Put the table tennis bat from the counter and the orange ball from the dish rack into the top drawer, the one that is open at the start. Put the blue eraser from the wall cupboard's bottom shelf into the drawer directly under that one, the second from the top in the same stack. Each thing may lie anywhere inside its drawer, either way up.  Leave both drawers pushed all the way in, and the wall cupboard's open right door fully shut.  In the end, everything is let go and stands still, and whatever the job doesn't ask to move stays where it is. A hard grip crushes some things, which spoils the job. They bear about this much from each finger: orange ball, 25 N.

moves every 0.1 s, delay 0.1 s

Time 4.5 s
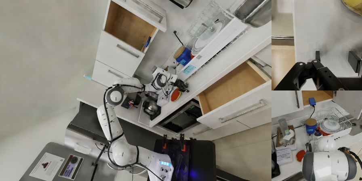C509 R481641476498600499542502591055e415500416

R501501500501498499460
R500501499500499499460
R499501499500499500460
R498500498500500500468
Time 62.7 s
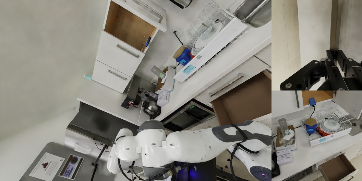C509 R485712373530570565531429563017e424558334

R501497500
R502497500500500500521
R502497501500500500521
R502497501500500500521
R498500505501500500513
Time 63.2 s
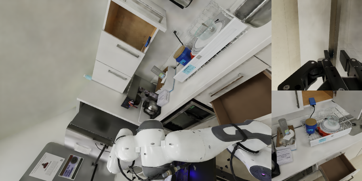C509 R487709371531571563530429564034e425557334

R493506509
R492508509
R495508507
R499507503
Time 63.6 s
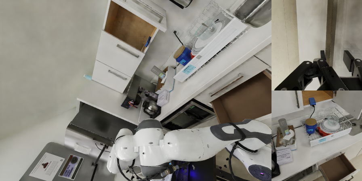C509 R485709372529571564531429564038e425556334

R502505501
R504504499
R506502498
R505502497
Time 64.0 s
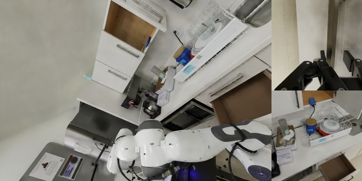C509 R485710373530570565531429563038e424557334

R501495493
R496489489
R496473487497500502500
R496458487494500503500
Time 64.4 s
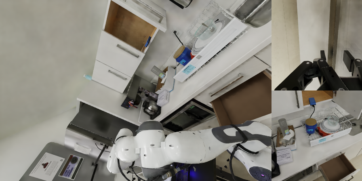C509 R485710370531570564531429563038e424555333

R500437496489499506500
R503421505486498509500
R505410517485498511500
R504406524484498512500
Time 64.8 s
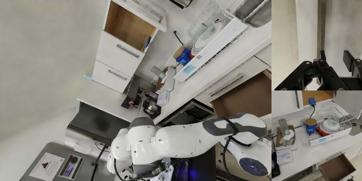C509 R491695369530577556533437570038e426541336

R501404532486499512500
R499405537489500510500
R497406538492500509500
R495407537493501507500
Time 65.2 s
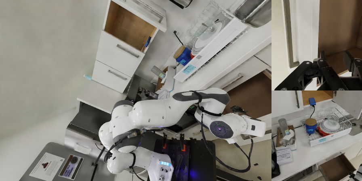C509 R497670380524584548535447577038e427517350

R494408535495501506500
R494409536496501506500
R491408539500501504500
R489407543504500502500
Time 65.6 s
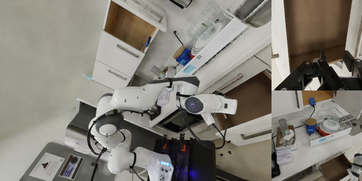C509 R502645393524586544536450579038e421498363

R486407546508500501507
R484406548511500499507
R484406549512501498507
R484406551513501498500
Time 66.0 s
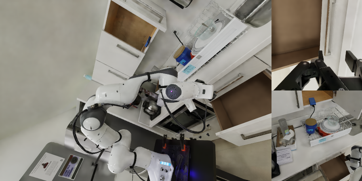C509 R504620407527581552533442574046e409483371

R484406551514501498505
R484407551514501498500
R484408550514501497505
R485409550514501497500
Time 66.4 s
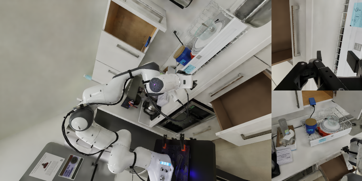C509 R504594423531572562529430566052e396473377

R485409550514501497505
R486410549514501497500
R486410550514501497505
R487410551515501497500
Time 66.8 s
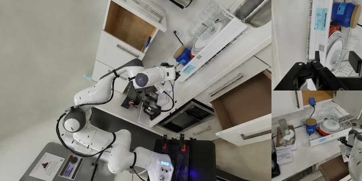C509 R504571437535562570524421557057e384468382

R490411553515500498505
R492412556514500498500
R498420561513500498500
R502427567512500498500
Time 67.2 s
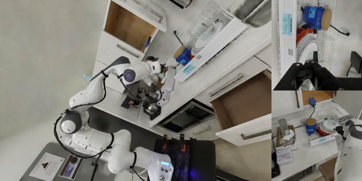C509 R504544454539549578518413545062e374465387

R508437573511500499500
R514445576510500500500
R520450579510501500500
R525453580510501500500
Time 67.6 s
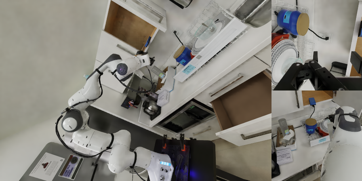C509 R506526475540540582514409538062e375466389

R528454580510501501500
R530455580510500501500
R528460572509500501500e550521514
R526465565508500501500e545521517
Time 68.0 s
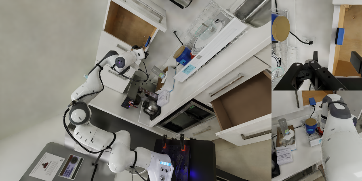C509 R512513497541533585511406531062e385469391

R519478544506500501500
R512488527504500502500
R508494513502500502500
R504495506
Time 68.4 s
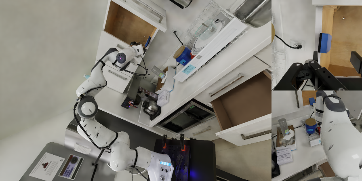C509 R516508507542529586511404527062e393473393

R501495506
R498495507
R497496506
R498498504
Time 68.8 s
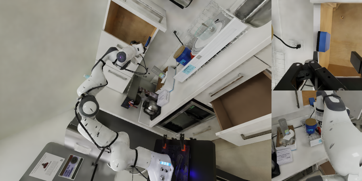C509 R517507508541529586512404526062e394473394

hold
hold
hold
hold
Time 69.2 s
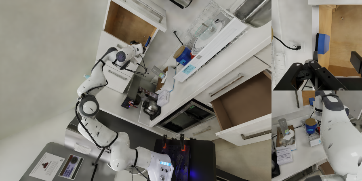C509 R517507508541529586513404526062e394473394

hold
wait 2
R502506505505500498500
R505511510509500496500
R509517517515500492500
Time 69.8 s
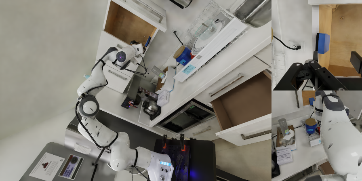C509 R517508509541526587513404523062e396474394

R515521522519500489500
R519518524518500489500
R522512525516500489500
R522503525512500492500
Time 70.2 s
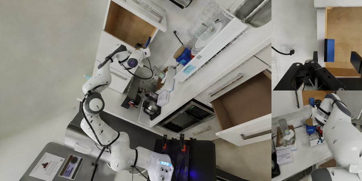C509 R519517516543510590506401509062e403479395

R520495525509501493500
R517491524506501495500
R513489523504501496500
R510490515503501497500
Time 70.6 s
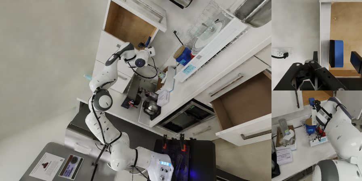C509 R523517522542503591503400502062e410485397

R509493508501502497500
R507494503500502497500
R505495501500501497500
R504496501500501497500
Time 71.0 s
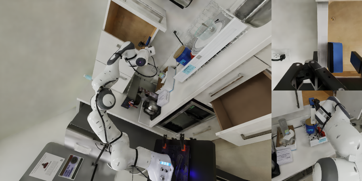C509 R525517524543502590503400501062e412487399

R503496501500501497500
R502497501
R501498501
hold
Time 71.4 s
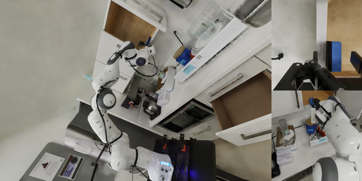C509 R525516524543501590500400501062e412487399

hold
hold
hold
hold
